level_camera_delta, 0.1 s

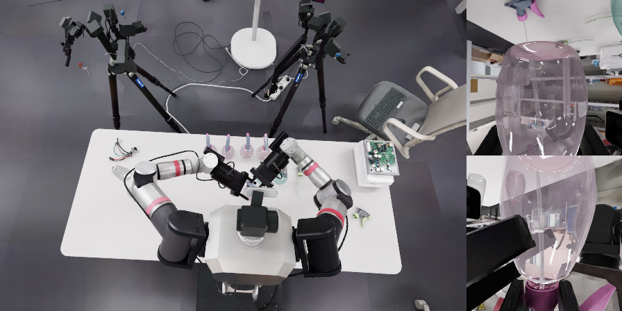R 88 1062 213, -64 38 -67, 73 2 -69, 29. L 77 1113 213, 81 42 -41, 46 0 89, 69. Camera 1386, 0 95 32, 100 0 0

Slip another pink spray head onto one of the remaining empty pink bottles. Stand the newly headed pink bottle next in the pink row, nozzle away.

R500503501499499500471 L500500500500500500460
